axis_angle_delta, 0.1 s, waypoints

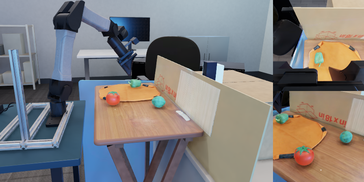R 323 257 82, 61 -1 -79, 0 -100 1, 74. Camera 151 -897 317, 18 94 -28, 98 -19 1

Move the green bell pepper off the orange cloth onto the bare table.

position: 2.5 0.0 -3.5; rotation: -0.89 0.21 0.40 0.3
